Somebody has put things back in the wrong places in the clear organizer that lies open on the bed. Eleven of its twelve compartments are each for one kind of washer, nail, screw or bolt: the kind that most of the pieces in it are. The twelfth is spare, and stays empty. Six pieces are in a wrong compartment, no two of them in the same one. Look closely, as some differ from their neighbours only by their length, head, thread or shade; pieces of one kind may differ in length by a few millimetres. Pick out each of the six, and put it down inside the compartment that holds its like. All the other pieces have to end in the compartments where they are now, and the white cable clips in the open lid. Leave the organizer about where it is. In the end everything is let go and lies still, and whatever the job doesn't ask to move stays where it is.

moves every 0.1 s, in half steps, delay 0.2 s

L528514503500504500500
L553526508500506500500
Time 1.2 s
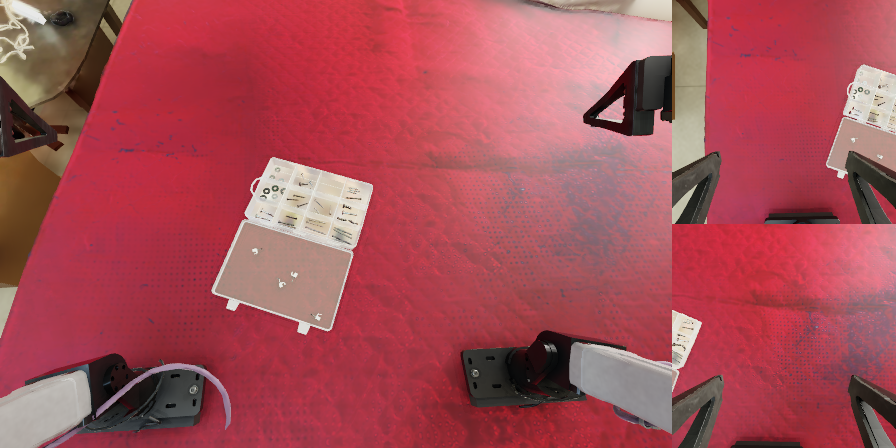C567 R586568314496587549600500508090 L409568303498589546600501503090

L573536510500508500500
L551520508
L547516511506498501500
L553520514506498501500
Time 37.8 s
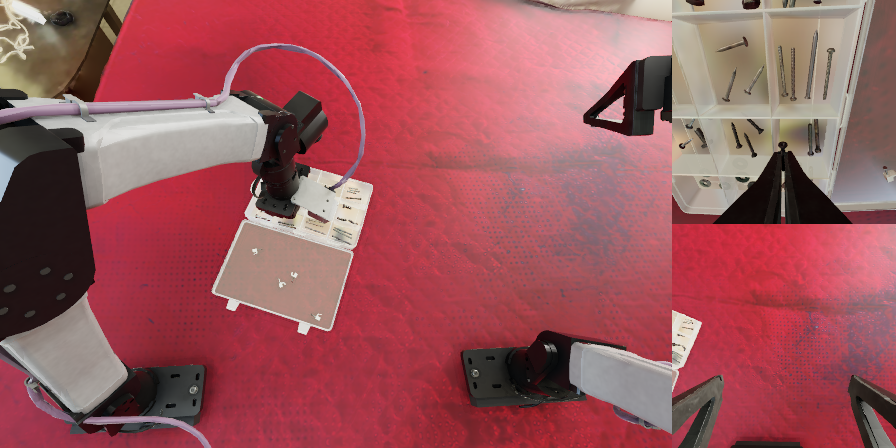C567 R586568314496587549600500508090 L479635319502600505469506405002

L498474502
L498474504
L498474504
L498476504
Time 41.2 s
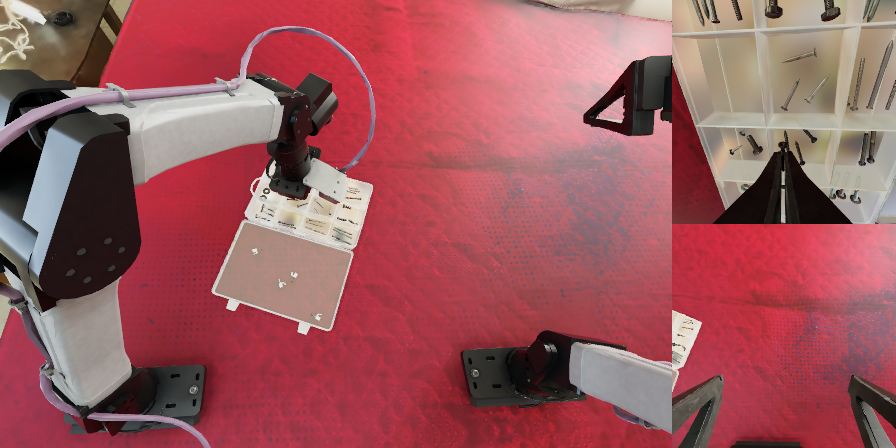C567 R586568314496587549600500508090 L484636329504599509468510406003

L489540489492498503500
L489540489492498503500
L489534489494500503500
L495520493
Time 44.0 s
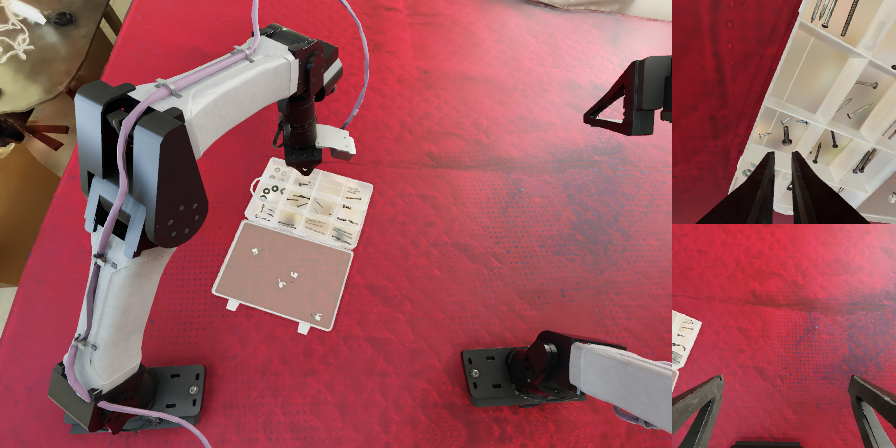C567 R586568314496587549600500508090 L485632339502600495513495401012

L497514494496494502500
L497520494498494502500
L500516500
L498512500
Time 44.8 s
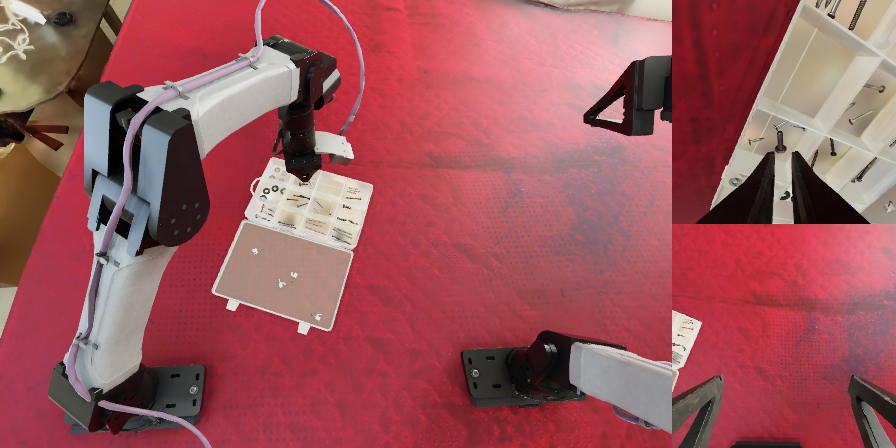C567 R586568314496587549600500508090 L484636337501600493517493402012

hold
L498512500
L496522500
L496520498
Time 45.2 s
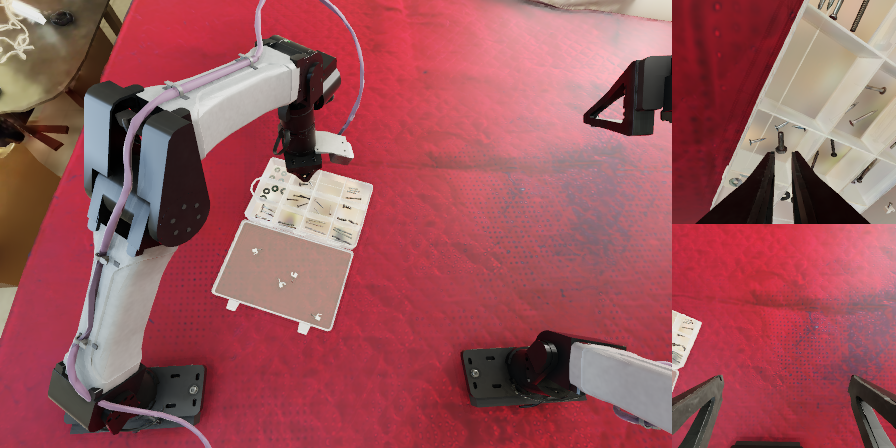C567 R586568314496587549600500508090 L484636337501600493518493402012

L498520502
L500516504
L500518504
L500516504
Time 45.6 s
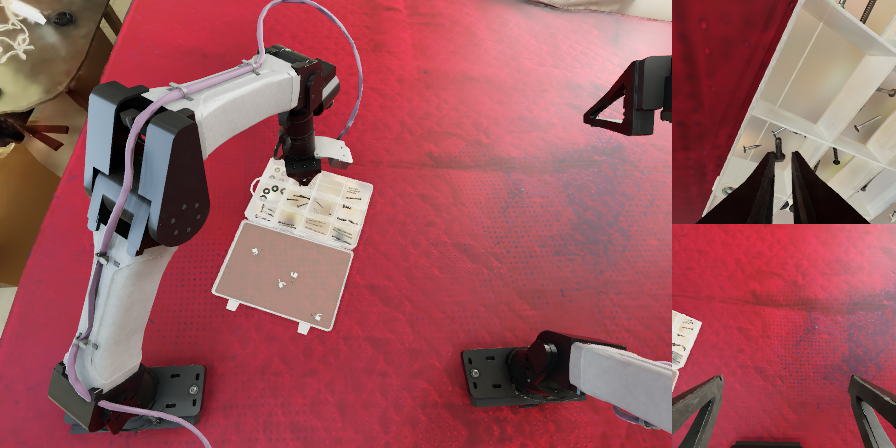C567 R586568314496587549600500508090 L484639337501600492518492402012

L500518504
L500520502
L498524500
L496520500
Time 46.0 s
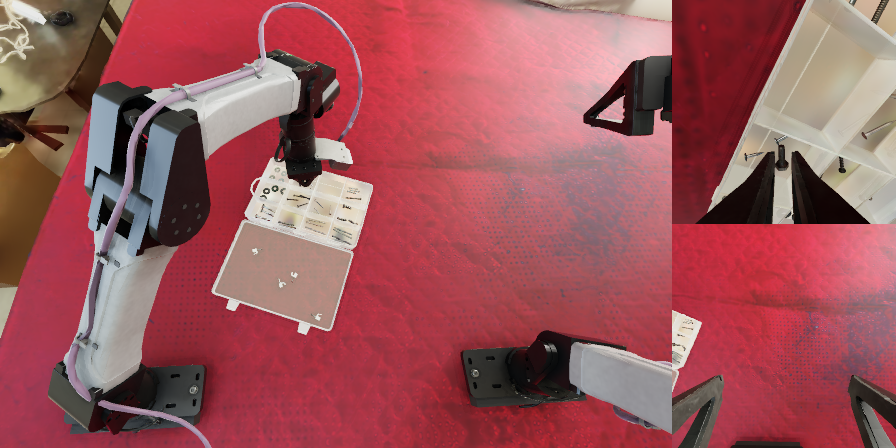C567 R586568314496587549600500508090 L484641337501600493518493402012

L498512500
L498508502
L498506500
L498506500
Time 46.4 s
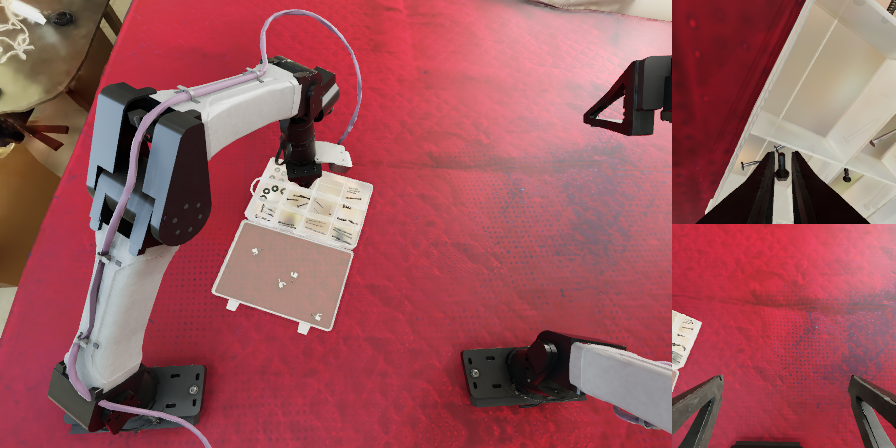C567 R586568314496587549600500508090 L484643337501600493518493402012

L498506500
L498504500
L498504500
L498504500
L498504500
L498504500
L498504500
L498504500
L498504500
L498502500498500502489
L498500500498500502489
L498500496
L498500496
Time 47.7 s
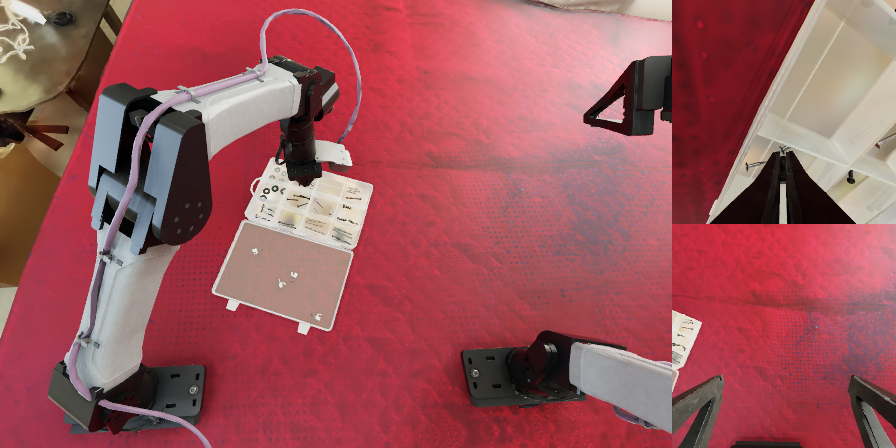C567 R586568314496587549600500508090 L484643338501600493518493402004

L498478496
L498456496
L499428494
L502402496
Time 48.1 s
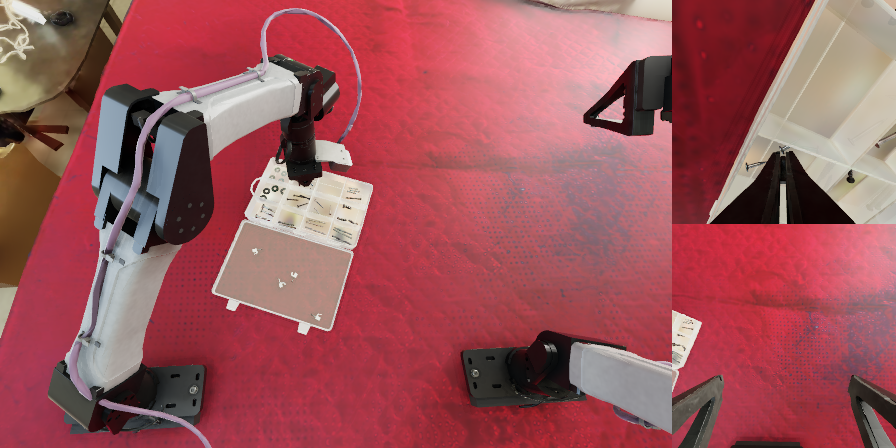C567 R586568314496587549600500508090 L484643338501600493519493402004

L507416495
L509442487
L510466479
L514470483
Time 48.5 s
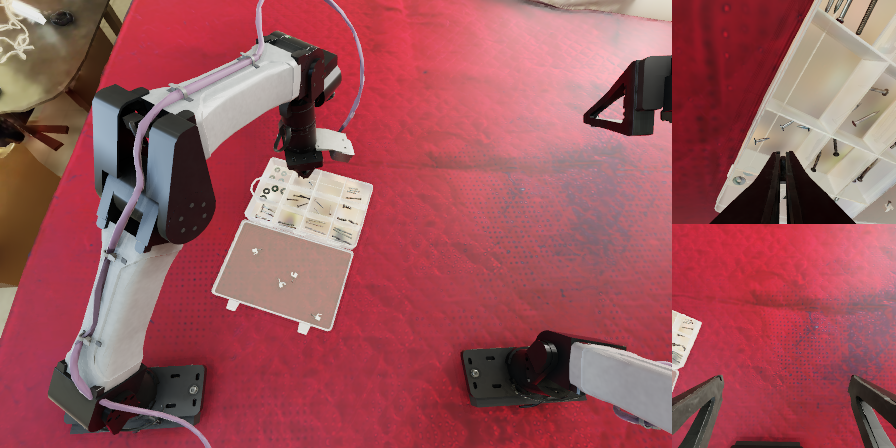C567 R586568314496587549600500508090 L484635338500600492519492402004

L511470489
L513468491504502496497
L511468491504502496497
L509468493504502496497
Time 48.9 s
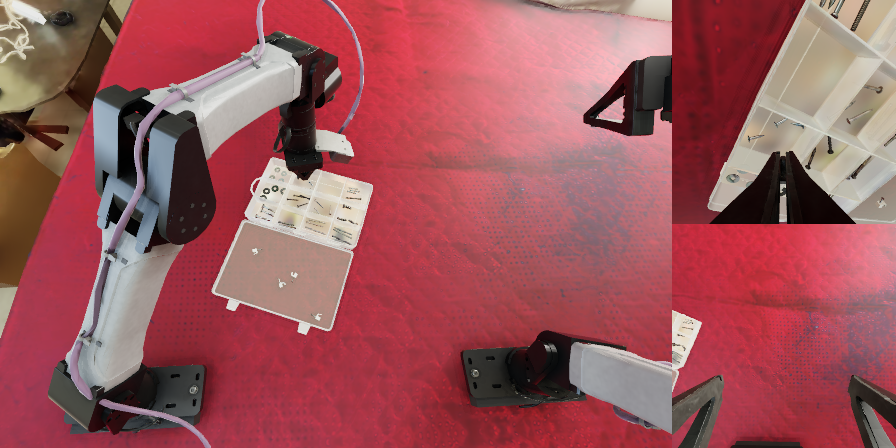C567 R586568314496587549600500508090 L484635337500600490520491402004

L511466493506502497497
L513464495506502497497
L512462499507502495497
L510462503509502495497
